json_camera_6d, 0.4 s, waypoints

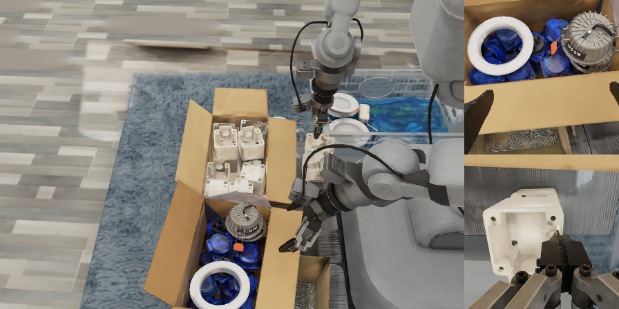R 236 -51 1443, 1 67 74, 2 -74 67, 3. L 108 162 1094, -54 48 69, 22 -72 66, 100. Camera 1160, -1 -68 -74
{"right": {"position": [0.236, -0.051, 1.443], "rotation": [-1.000, -0.014, 0.020, 0.024, -0.739, 0.673], "gripper": 0.003}, "left": {"position": [0.108, 0.162, 1.094], "rotation": [-0.814, -0.507, -0.283, 0.215, -0.716, 0.664], "gripper": 0.100}}

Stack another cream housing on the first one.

{"right": {"position": [0.237, -0.042, 1.452], "rotation": [-1.000, -0.015, 0.019, 0.024, -0.739, 0.673], "gripper": 0.000}, "left": {"position": [0.108, 0.162, 1.094], "rotation": [-0.814, -0.507, -0.283, 0.215, -0.716, 0.664], "gripper": 0.100}}
